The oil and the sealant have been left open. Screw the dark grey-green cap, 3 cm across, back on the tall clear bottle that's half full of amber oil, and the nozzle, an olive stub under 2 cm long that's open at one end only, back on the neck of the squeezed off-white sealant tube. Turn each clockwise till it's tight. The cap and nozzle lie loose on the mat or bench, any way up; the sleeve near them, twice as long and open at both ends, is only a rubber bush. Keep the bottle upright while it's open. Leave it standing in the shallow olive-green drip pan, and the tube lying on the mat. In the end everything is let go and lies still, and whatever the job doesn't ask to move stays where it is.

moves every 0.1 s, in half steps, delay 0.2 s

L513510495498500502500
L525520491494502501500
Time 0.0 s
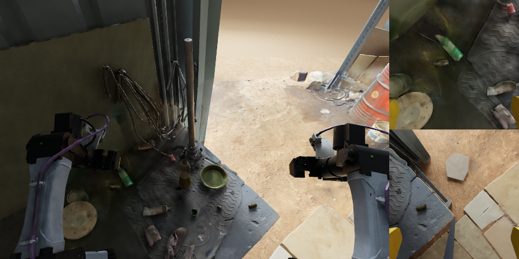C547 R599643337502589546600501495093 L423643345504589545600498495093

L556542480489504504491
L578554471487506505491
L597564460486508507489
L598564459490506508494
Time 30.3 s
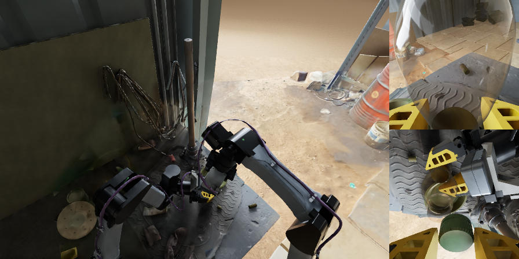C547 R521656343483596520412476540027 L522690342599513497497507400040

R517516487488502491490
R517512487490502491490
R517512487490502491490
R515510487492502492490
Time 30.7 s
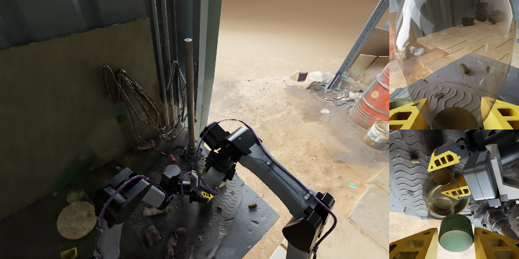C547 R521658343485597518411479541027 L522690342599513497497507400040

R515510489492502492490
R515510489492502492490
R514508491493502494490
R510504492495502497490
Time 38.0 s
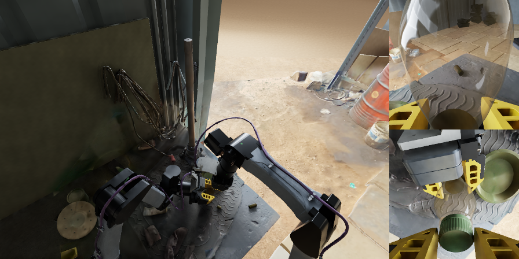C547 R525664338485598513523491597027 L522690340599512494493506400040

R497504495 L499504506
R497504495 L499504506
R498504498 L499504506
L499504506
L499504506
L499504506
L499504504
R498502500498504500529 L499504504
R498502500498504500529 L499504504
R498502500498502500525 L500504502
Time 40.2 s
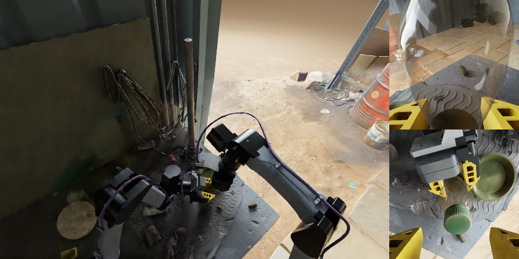C547 R525657338481597516526490596055 L523689342599512497496508400040

R555532500513520532500 L500506500
R545548510520524539493 L500504500
R533552518525524545495
R519558523530522550491
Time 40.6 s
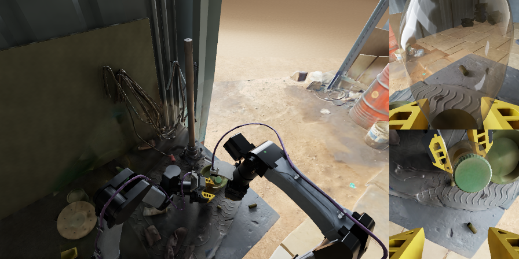C547 R537664331478597513535495594051 L523689342599512497496508400040

R510560529531522552493
R493568531534518557490
R482570535536514557493
R463570537540506558494 L500494502498500498490
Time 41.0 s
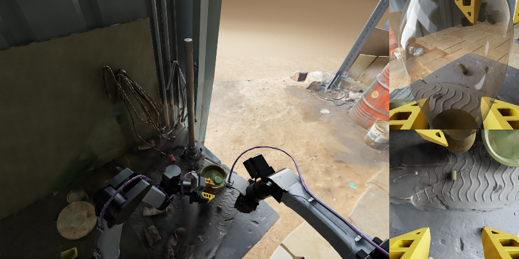C547 R546682328466592519547499588040 L523690342599513497496507400040

R450562542542500559500 L500490502497500495490
R438546547543494557500 L500472502491500488490
R433530552543490553500 L500452500486500480490
R441506554539492544500 L500444500484500478490
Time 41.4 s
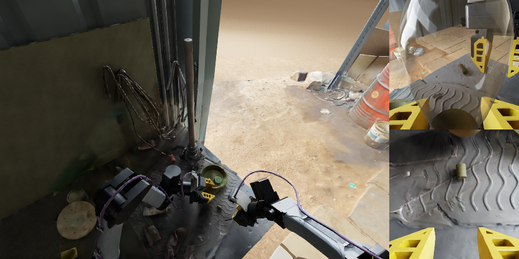C547 R545703324449583524551506586033 L523690342599512497496506400040

R449486552537494537500 L498446498484500478490
R460462548535496528500 L497462497487502485490
R471458538528496521500 L497476497492502490490
R481464529521498515500 L497486495495502493490
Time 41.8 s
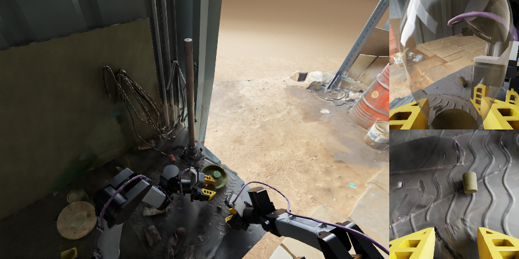C547 R539712326437572528548507588033 L523684342600504498498500400040

R487472520516498512500 L497490495497502495490
R490476516514498509500 L497492497
R491478514512500509500 L497494497
R493482513511500507500 L497496497
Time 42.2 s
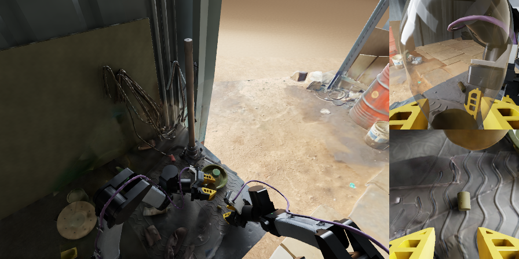C547 R537710329433567532546504588033 L523682342600502497498498400040

R496486509509500504500 L497498497
R497490505505500503500
R499494504 L498506500
R500494502 L498506500
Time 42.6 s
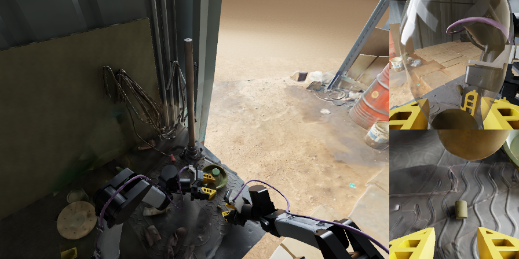C547 R536709330431564534546502589033 L523680342600500496496498400040

L500506502
L500506500
L500504500
L500504500
L500504500
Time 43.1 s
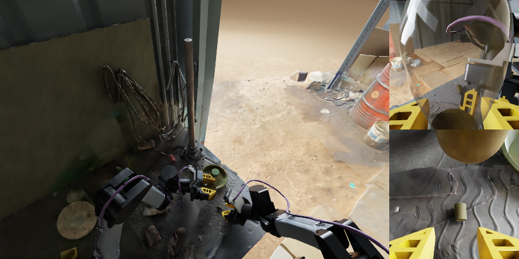C547 R536708331431563535546502589033 L523681342600500497497498400040

hold
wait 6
L504504511500498500490
L506502520500496500490
L513502542500490500490
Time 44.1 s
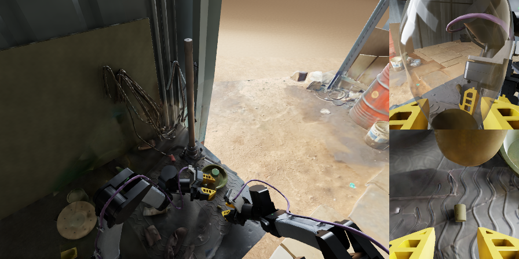C547 R536708331431563535546501589033 L523681342600500497497498400040

L522494566502486498490
L529488589505482497490
L532490602502476498490
L531494606502474500490
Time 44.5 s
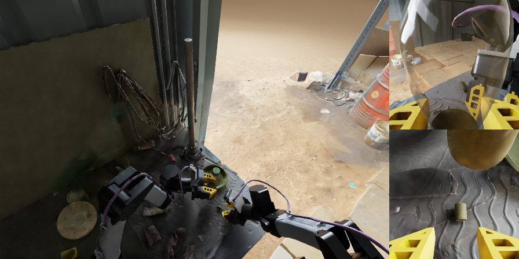C547 R536708331431563535546502589033 L524683346600501498498497400040

L531498606500474500490
L527498596500474500490
L523498587500476500490
L516502565500480500490
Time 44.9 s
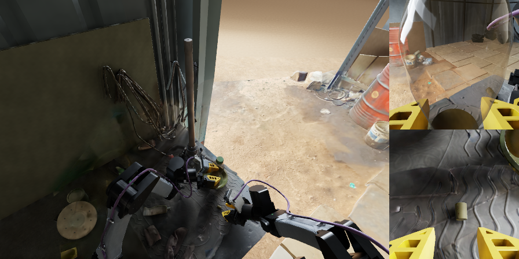C547 R536708330431563534546502589033 L529684359600500507507498400040

L511506550502486500490
L507518534502490500490
L506524528502492498490
L505520524505492497490
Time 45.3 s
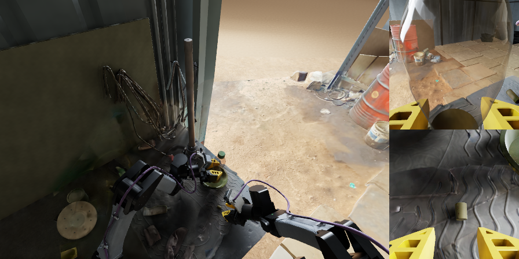C547 R536708330431563534546502589033 L531687366599502514514496401040

L505508522509494496490
L506504520507494497490
L505506522504492499490
L504506519504492499490
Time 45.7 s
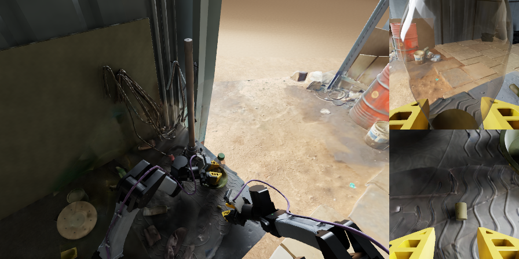C547 R536708330431563534546502589033 L531691367599502514514496401040

L503506521502492500490
L503506521502492500490
L503508521502492500490
L504508519502492500490
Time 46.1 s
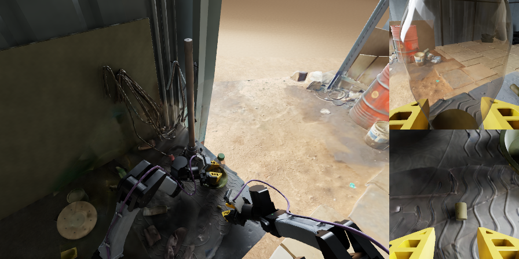C547 R536708330431563534546502589033 L531691367599501514514497401040

L504508519502492500490
L503506515502494502490
L501506515502494502490
L501508513500494502490
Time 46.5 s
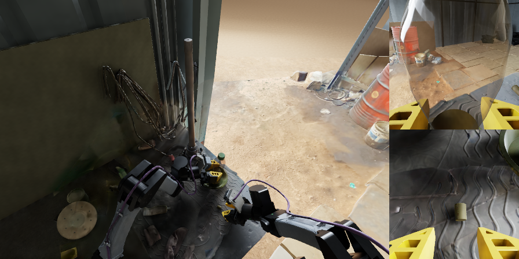C547 R536708331431563535546502589033 L532691368599500514514497401040

L500508510500494502490
L500508510500494502490
L500508510500494502490
L500506508
L498506508
